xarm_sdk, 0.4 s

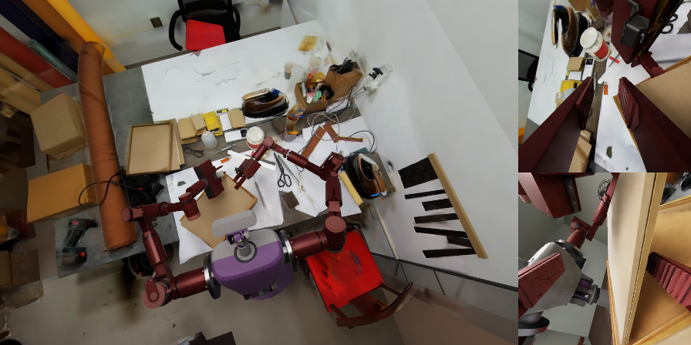R 366 -17 272, -59 81 -2, 38 26 -89, 92. L 452 22 316, 43 -47 -77, -90 -13 -42, 26. Camera 139 -80 1417, 22 -7 -97, -29 -96 0
right.set_servo_cartesian([365.9, -16.8, 271.5, -91.4, -27.4, 36.7])
right.set_gripper_position(846)
left.set_servo_cartesian([451.6, 22.3, 315.8, -151.2, -28.6, -96.8])
left.set_gripper_position(237)

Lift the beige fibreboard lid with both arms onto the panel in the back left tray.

right.set_servo_cartesian([358.0, -15.2, 273.7, -90.1, -30.4, 36.1])
right.set_gripper_position(659)
left.set_servo_cartesian([451.6, 22.3, 315.9, -151.2, -28.6, -96.8])
left.set_gripper_position(244)
